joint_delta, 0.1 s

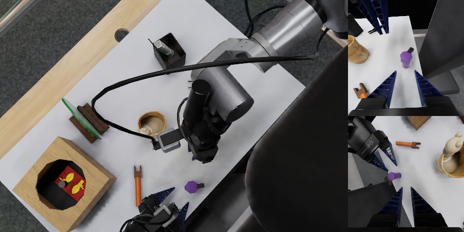R joints -45 -41 78 -107 -58 53 -77, 175 -7 99, -13 45 -88, 85 -41 -34, 24. L joints -16 51 -73 -78 -33 -31 51, 123 97 40, -4 -83 -56, -100 6 -1, 53. Camera 176 60 995, 11 -12 -99, -74 -68 0

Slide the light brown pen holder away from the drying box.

R487536452534501584621500 L501498500499501493502501
